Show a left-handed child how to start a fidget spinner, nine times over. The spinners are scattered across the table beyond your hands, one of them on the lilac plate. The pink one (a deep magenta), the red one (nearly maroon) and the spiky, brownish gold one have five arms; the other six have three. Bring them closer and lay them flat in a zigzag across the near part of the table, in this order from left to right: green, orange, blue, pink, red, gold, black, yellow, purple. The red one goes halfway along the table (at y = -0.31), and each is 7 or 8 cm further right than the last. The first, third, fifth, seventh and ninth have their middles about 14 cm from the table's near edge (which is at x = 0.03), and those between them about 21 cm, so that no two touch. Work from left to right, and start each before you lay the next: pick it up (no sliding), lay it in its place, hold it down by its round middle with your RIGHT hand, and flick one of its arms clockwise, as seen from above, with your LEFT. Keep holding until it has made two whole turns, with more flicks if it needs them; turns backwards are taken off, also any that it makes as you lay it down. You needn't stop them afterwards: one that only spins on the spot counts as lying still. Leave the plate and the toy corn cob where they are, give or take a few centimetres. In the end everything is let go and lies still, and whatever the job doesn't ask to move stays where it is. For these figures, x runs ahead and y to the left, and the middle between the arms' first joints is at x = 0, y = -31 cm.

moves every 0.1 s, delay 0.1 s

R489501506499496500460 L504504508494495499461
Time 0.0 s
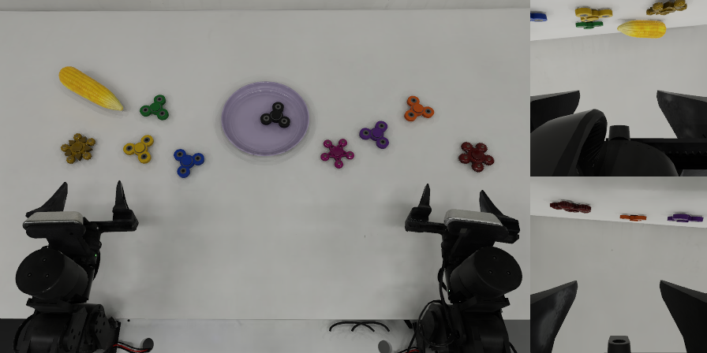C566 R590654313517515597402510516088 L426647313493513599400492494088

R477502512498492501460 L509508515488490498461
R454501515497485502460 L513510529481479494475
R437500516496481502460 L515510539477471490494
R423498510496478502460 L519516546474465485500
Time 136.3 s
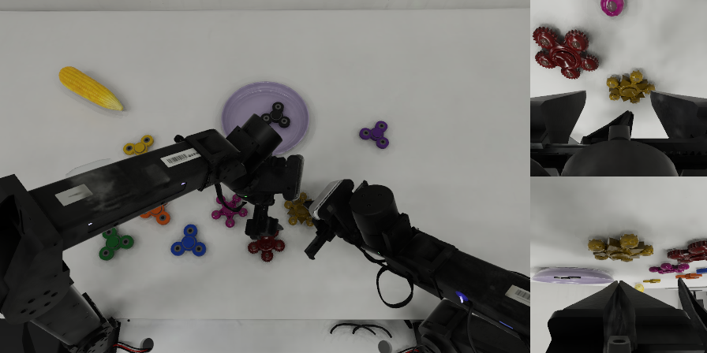C566 R522667310438558553435501424000 L513666307547588491514503599074

hold
hold
hold
hold
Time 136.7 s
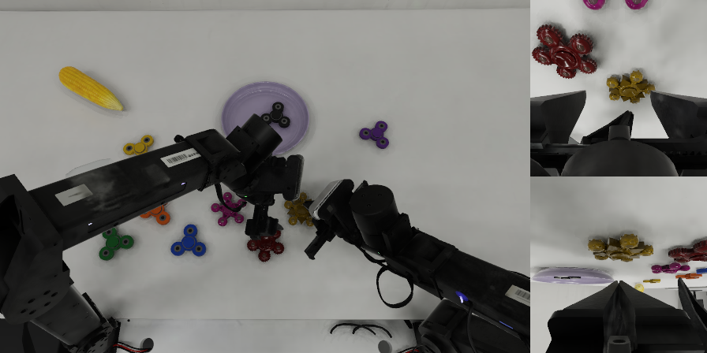C566 R522667310438558553435501424000 L513666307547588491514503599074

R498506501 L496502499500500500460
R497511501 L493504499500500500460
R498513500 L494508499500500500460
R499512500 L497510499500500500460
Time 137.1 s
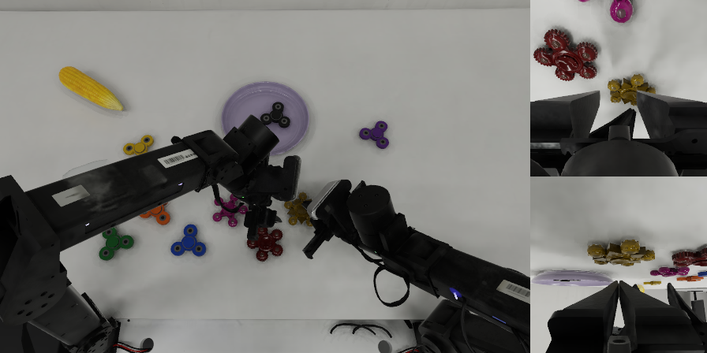C566 R522670310439558553435501424000 L511667307547588491514503599035

R499510500 L499511500500500500471
R499509499 L500512500500500500490
R500509498 L500514500
R500509499 L500514500
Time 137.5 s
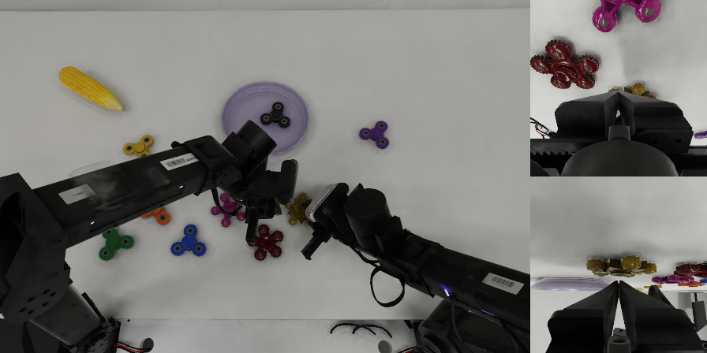C566 R522673310439558553435501424000 L511671306547588491513503599000

R500506499 L500509500
R500503498 L500504500
R501504497 L500502500
R501504497 L500502500
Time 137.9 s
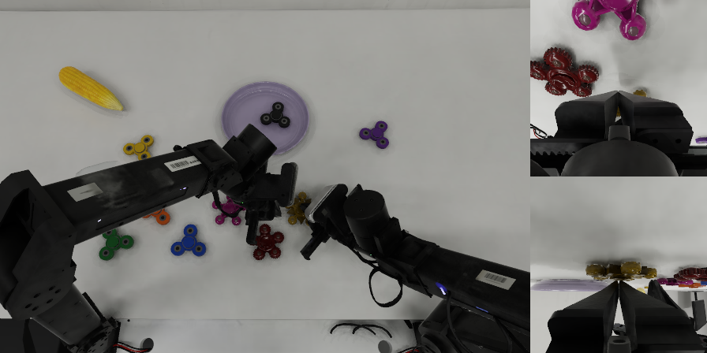C566 R521674311438557554435501424000 L511673306547588491513503599000

R501503497 L500502500
R502503497 L499502500
R502504498 L500502500
R501503498
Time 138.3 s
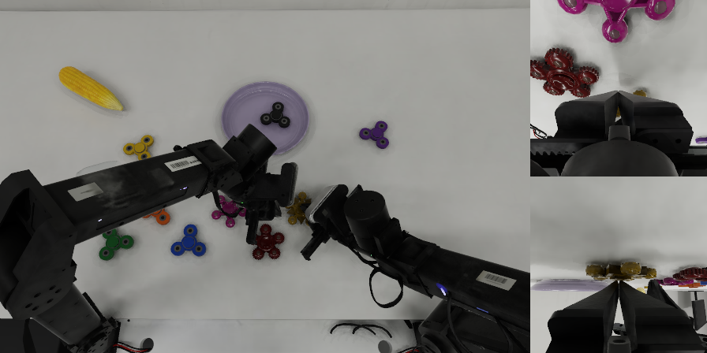C566 R521674311438557554435501424000 L511673307547588491514503599000

R501503498
R501503498
R501503498
R501503499
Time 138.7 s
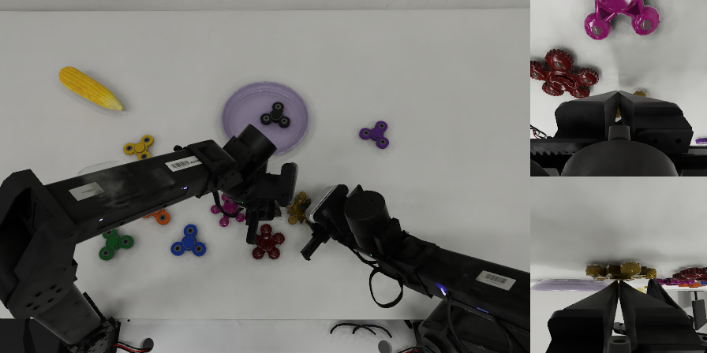C566 R521674311438557554435501424000 L511673307547588491514503599000

R501502499
R501502499
R501502499
R501502499
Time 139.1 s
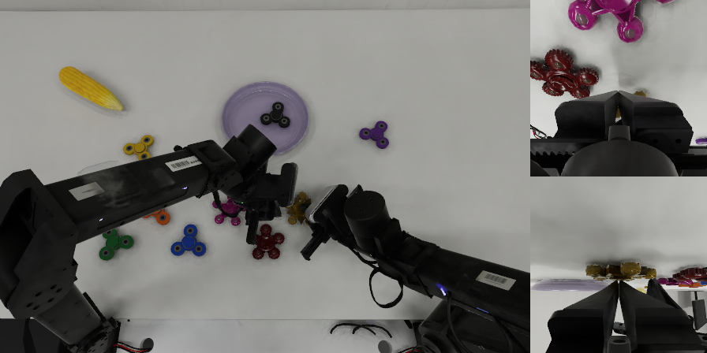C566 R521674311438557554435501424000 L511673307547588491514503599000

R501502499
R501502499
hold
hold
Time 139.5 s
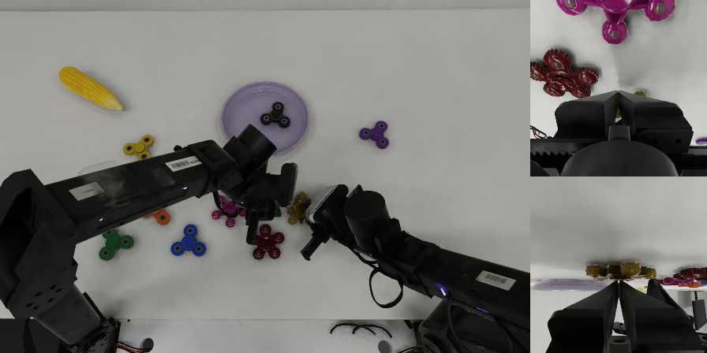C566 R521674311438557554435501424000 L511673307547588491514503599000

hold
hold
hold
hold
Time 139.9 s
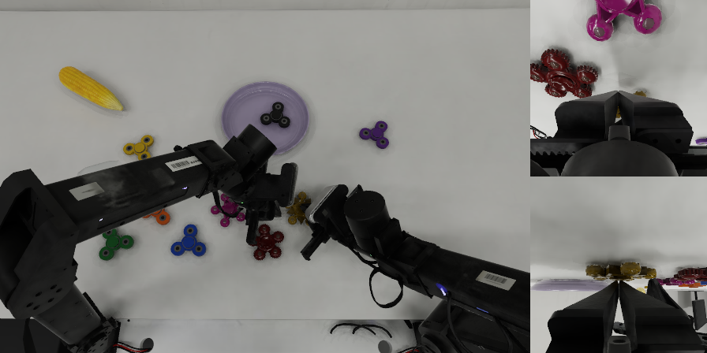C566 R521674311438557554435501424000 L511673307547588491514503599000

hold
hold
hold
hold
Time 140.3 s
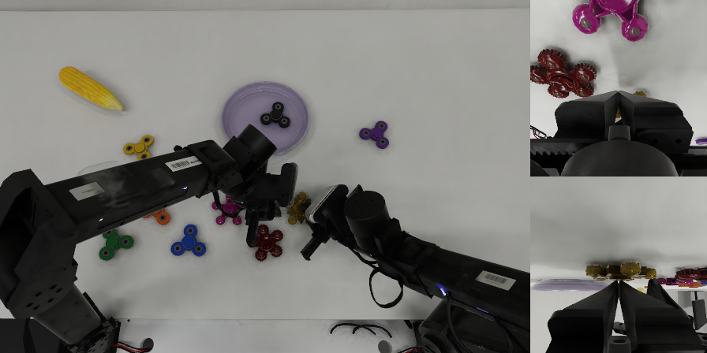C566 R521674311438557554435501424000 L511673307547588491514503599000

hold
hold
hold
L513499529
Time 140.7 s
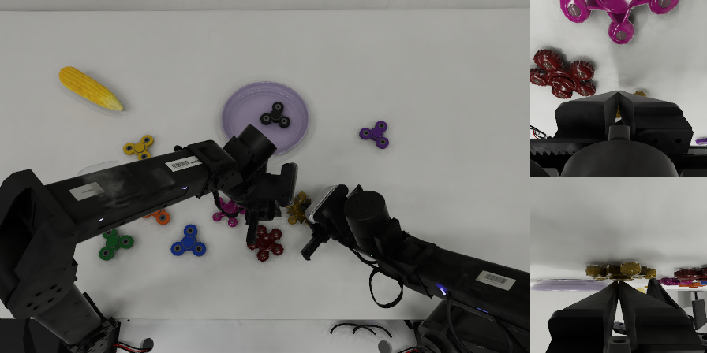C566 R521674311438557554435501424000 L511673307547588491514503599000

L526499558
L516486555
L499473533
L494479511
